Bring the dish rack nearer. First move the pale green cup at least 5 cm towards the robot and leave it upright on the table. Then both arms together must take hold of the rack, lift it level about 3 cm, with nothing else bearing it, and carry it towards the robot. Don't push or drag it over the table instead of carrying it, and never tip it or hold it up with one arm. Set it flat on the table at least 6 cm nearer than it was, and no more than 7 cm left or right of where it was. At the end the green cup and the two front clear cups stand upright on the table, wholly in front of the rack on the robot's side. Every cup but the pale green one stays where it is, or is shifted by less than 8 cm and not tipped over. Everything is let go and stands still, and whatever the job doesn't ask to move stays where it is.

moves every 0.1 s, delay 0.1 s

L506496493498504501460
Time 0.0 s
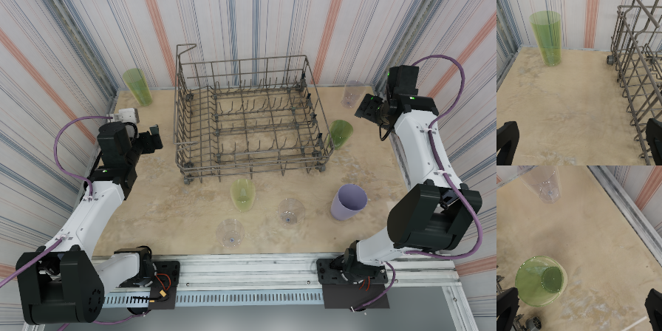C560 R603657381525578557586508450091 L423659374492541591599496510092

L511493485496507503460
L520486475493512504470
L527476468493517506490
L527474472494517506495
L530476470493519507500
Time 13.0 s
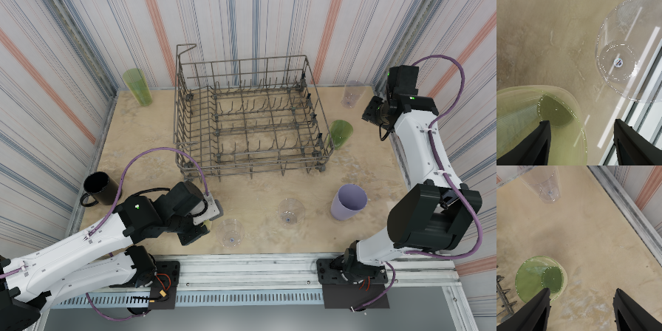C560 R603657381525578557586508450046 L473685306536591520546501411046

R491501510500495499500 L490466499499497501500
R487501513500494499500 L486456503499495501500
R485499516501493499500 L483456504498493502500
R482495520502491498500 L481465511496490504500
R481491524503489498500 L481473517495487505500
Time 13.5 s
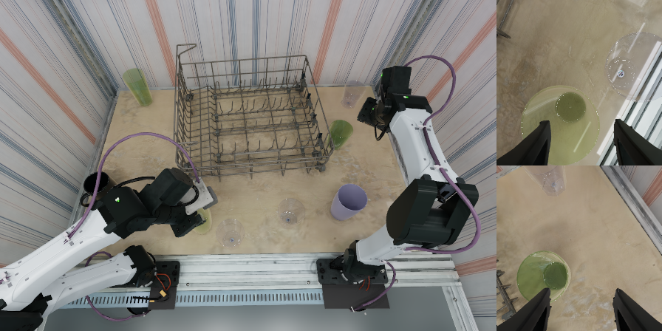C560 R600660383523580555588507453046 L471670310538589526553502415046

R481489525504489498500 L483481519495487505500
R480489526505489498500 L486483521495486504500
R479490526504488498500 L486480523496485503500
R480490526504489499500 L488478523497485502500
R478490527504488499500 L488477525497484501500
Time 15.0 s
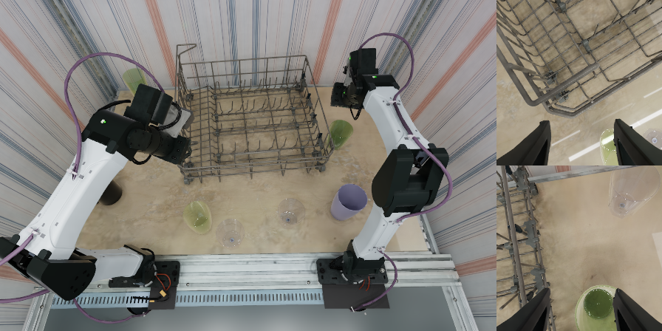C560 R581662404507579561599502486046 L460647346520589542591499459046

R478493522503489499500 L484493526497479502500
R476497519501488499500 L483495529497478502500
R476498518500487499500 L482495528497477502500
R479496517501489499500 L484496526497479503500
R481499513500490499500 L484498523497480503500
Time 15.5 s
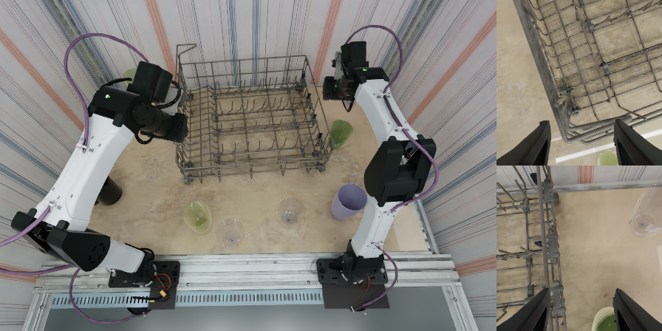C560 R574661412501578563600501497046 L457643359511588546598498480046

R484500508499491499500 L485500518496482503500
R485498508500492500500 L485499517497482503500
R486498507499493500500 L486500515497484503500
R487499506499493500500 L487502511496486503500
R489498505500494500500 L488503506496489503500
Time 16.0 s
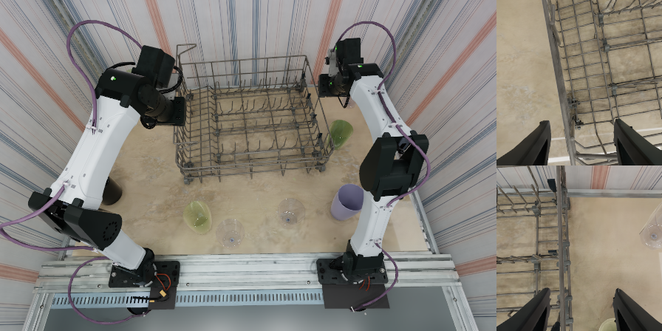C560 R570661416498578563600500503046 L455641368505588547600497496046

R490500503499495500500 L488504505496490503500
R490500503499495500500 L489504504496490503500
R489500504499495500500 L489503507497490503500
R489500504499495500500 L489503508497490503500
R489499503500495500500 L489504507496490504500
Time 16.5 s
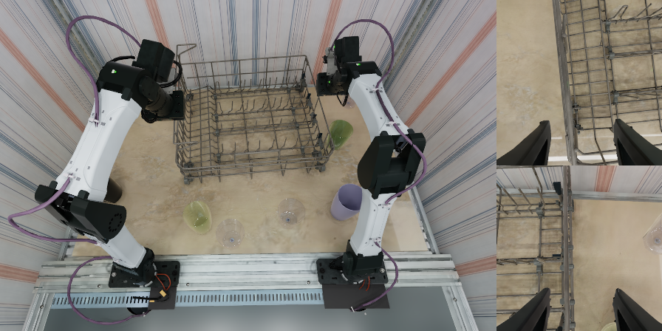C560 R569662417497578563600499506046 L453640371502588547600496502046

R491499502500495500500 L490504504496491504500
R492499502500496500500 L491505501496493504500
R492499502500496501500 L491506498496494504500
R492499502500496501500 L492506498496494504500
R493499501500497501500 L492505499497495504500
